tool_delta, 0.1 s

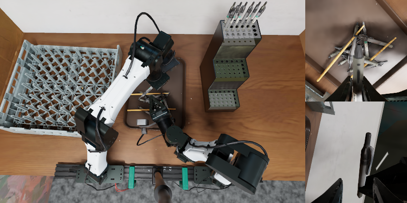R -2 709 263, -41 -2 91, -20 -97 -11, 30. L 13 682 327, 15 98 13, 64 0 -77, 10. Camera 906, -1 94 34, 100 1 0

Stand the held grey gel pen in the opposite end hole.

R500502502499500501501 L500500500500500500490
